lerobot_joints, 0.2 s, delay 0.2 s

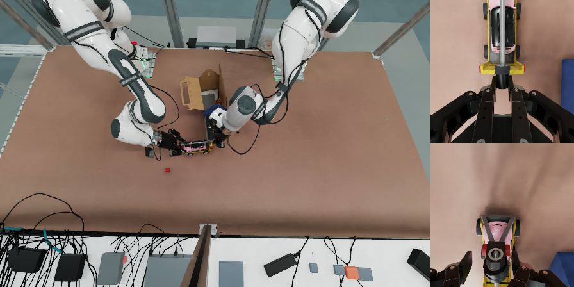R joints 17 35 10 -103 43 140 72, 573 -136 94, -8 54 -84, -99 -15 0, 56. L joints -31 38 -9 -96 -12 146 52, 544 26 103, 3 -31 -95, -99 -14 1, 20. Camera 839 28 932, -32 0 -95, -2 100 1
{"right_j1.pos": 17.1, "right_j2.pos": 35.0, "right_j3.pos": 9.9, "right_j4.pos": -102.6, "right_j5.pos": 43.3, "right_j6.pos": 139.9, "right_j7.pos": 72.2, "right_grip.pos": 64, "left_j1.pos": -30.9, "left_j2.pos": 37.6, "left_j3.pos": -9.2, "left_j4.pos": -96.3, "left_j5.pos": -11.8, "left_j6.pos": 146.0, "left_j7.pos": 51.6, "left_grip.pos": 23}

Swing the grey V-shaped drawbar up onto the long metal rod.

{"right_j1.pos": 17.0, "right_j2.pos": 34.3, "right_j3.pos": 10.0, "right_j4.pos": -103.5, "right_j5.pos": 43.9, "right_j6.pos": 140.0, "right_j7.pos": 71.8, "right_grip.pos": 64, "left_j1.pos": -30.9, "left_j2.pos": 37.6, "left_j3.pos": -9.2, "left_j4.pos": -96.3, "left_j5.pos": -11.8, "left_j6.pos": 146.0, "left_j7.pos": 51.5, "left_grip.pos": 0}
